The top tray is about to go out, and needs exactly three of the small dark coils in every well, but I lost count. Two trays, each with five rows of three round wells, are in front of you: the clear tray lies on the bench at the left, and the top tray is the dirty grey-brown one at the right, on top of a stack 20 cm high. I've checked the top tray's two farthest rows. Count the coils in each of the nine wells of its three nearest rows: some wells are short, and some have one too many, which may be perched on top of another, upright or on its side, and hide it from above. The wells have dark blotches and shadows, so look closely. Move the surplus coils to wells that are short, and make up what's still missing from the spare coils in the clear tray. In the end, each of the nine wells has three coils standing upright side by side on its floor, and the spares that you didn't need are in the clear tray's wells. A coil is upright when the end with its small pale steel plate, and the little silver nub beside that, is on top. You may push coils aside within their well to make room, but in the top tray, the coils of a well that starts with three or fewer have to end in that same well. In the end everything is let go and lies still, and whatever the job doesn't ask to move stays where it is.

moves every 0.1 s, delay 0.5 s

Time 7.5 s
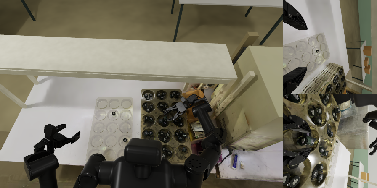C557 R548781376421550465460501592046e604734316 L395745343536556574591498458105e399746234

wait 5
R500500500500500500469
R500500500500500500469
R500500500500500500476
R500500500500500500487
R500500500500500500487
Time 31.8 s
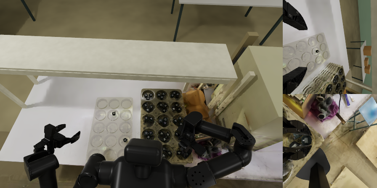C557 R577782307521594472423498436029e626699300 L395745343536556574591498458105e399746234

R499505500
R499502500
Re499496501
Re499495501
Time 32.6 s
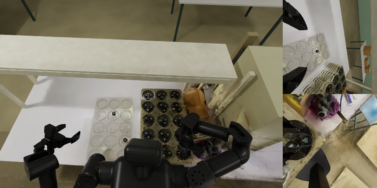C557 R578787307522593472423499436029e625700302 L395745343536556574591498458105e399746234

hold
R500500500500500500514 L500500500500500500460
R500500500500500500506 L500500500500500500460
L500500500500500500460
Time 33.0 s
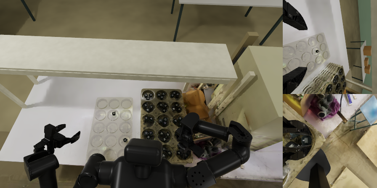C557 R578787307522593472423499436029e624699303 L395745343536556574591498458105e399746234

L500500500500500500460
L500500500500500500474
L500500500500500500484
L500500500500500500494
hold
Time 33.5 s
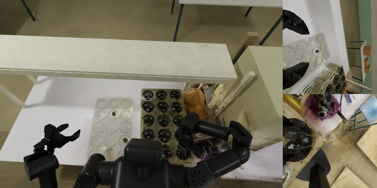C557 R578787307522593472423499436035e624699303 L395745343536556574591498458069e399746234

hold
hold
hold
R500492500 L502507497
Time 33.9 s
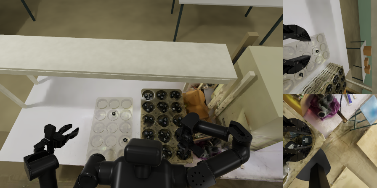C557 R578787307522593472423499436035e624699303 L395745343536556574591498458044e400747234

R500485500 L504514495501501500500
R501476501 L507524492501504499500
R501471501 L508530490501506499500
R506472510502505500500 L510542485499512499500
R511476518502509501500 L513550481497518500500
R517481528503520501500e506484484 L514559478494522502500
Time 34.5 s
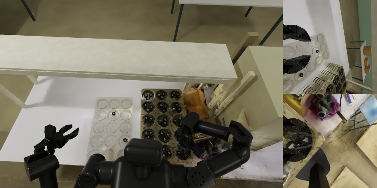C557 R578784307522593472423499436035e625697302 L395747343536556575591499458044e403747231

R521485535504528501500e507487482 L515562477492524505500
R524487540504531500500 L514559479488524510500e474479502
R525490540504532501500 L513556480486523515500e468476507
R525492539504532500500 L512550482485522520500
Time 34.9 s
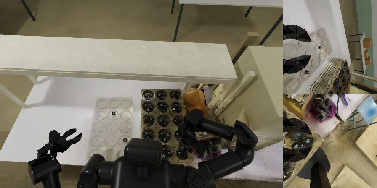C557 R579773310520594471419499441035e626692298 L400762338548556568581500442044e408745225

R525493538504531500500 L511546483485520522500
R521495532503524500500 L512541485487519525500
R517496527502518500500 L512539485488518526500
R512497520501510500500 L513539484489517526500
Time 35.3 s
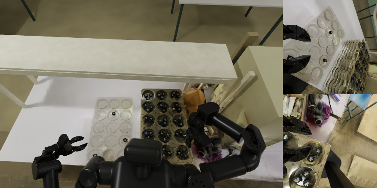C557 R588768324506595470402499479035e628689292 L404785329556572540557501418044e401738225

R509498515501505500500 L513541485491516527500
R505499509 L514538485493512520500
R504499506e496491507 L514535485494509513500
R502499503e496490505 L507526491497504507500
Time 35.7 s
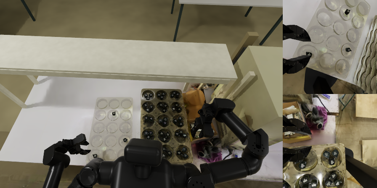C557 R597766337496596474401500514035e629689290 L406803324531594513534501406044e388728233

R503499501 L505518495499502502500
L501511498
L500507499
L499503500
